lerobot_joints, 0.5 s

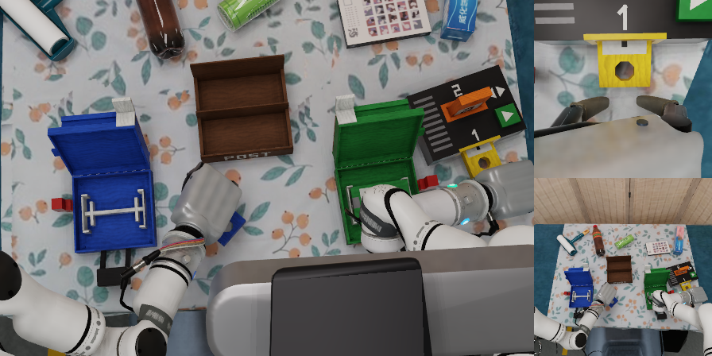R joints 58 -106 29 -60 30 101 -35, 374 -397 24, 24 6 -97, 25 -97 1, 31, tips -9 76 128, -8 129 134, -14 92 79, -32 91 75, -51 96 71. L joints -70 -93 -3 -110 17 73 77, 358 74 58, 3 16 -99, 82 -57 -7, 55, tips -4 60 136, -3 135 144, 8 87 85, 26 89 81, 44 95 78. Camera 203 -7 1102, 19 -1 -98, -8 -100 0
{"right_j1.pos": 57.9, "right_j2.pos": -106.2, "right_j3.pos": 29.2, "right_j4.pos": -60.3, "right_j5.pos": 30.3, "right_j6.pos": 100.9, "right_j7.pos": -34.7, "right_grip.pos": 32, "right_thumb_x.pos": -8.9, "right_thumb_y.pos": 75.9, "right_thumb_z.pos": 127.8, "right_index_x.pos": -7.7, "right_index_y.pos": 129.3, "right_index_z.pos": 134.5, "right_middle_x.pos": -14.4, "right_middle_y.pos": 91.5, "right_middle_z.pos": 79.4, "right_ring_x.pos": -32.2, "right_ring_y.pos": 91.1, "right_ring_z.pos": 74.6, "right_little_x.pos": -51.3, "right_little_y.pos": 96.2, "right_little_z.pos": 71.4, "left_j1.pos": -69.5, "left_j2.pos": -93.2, "left_j3.pos": -3.3, "left_j4.pos": -110.4, "left_j5.pos": 17.4, "left_j6.pos": 73.4, "left_j7.pos": 76.9, "left_grip.pos": 57, "left_thumb_x.pos": -3.6, "left_thumb_y.pos": 60.4, "left_thumb_z.pos": 136.3, "left_index_x.pos": -2.5, "left_index_y.pos": 135.3, "left_index_z.pos": 144.4, "left_middle_x.pos": 8.0, "left_middle_y.pos": 86.9, "left_middle_z.pos": 85.5, "left_ring_x.pos": 25.6, "left_ring_y.pos": 88.6, "left_ring_z.pos": 80.8, "left_little_x.pos": 44.2, "left_little_y.pos": 95.0, "left_little_z.pos": 78.0}

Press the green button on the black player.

{"right_j1.pos": 57.2, "right_j2.pos": -100.2, "right_j3.pos": 30.8, "right_j4.pos": -70.8, "right_j5.pos": 32.0, "right_j6.pos": 106.4, "right_j7.pos": -34.3, "right_grip.pos": 31, "right_thumb_x.pos": -8.9, "right_thumb_y.pos": 75.9, "right_thumb_z.pos": 127.9, "right_index_x.pos": -7.7, "right_index_y.pos": 129.4, "right_index_z.pos": 134.5, "right_middle_x.pos": -14.4, "right_middle_y.pos": 91.5, "right_middle_z.pos": 79.4, "right_ring_x.pos": -32.2, "right_ring_y.pos": 91.1, "right_ring_z.pos": 74.6, "right_little_x.pos": -51.3, "right_little_y.pos": 96.2, "right_little_z.pos": 71.4, "left_j1.pos": -63.9, "left_j2.pos": -92.3, "left_j3.pos": -5.4, "left_j4.pos": -116.8, "left_j5.pos": 10.2, "left_j6.pos": 86.1, "left_j7.pos": 76.1, "left_grip.pos": 10, "left_thumb_x.pos": -3.5, "left_thumb_y.pos": 60.3, "left_thumb_z.pos": 136.3, "left_index_x.pos": -2.5, "left_index_y.pos": 135.2, "left_index_z.pos": 144.3, "left_middle_x.pos": 8.0, "left_middle_y.pos": 86.9, "left_middle_z.pos": 85.5, "left_ring_x.pos": 25.6, "left_ring_y.pos": 88.6, "left_ring_z.pos": 80.9, "left_little_x.pos": 44.2, "left_little_y.pos": 95.0, "left_little_z.pos": 78.0}
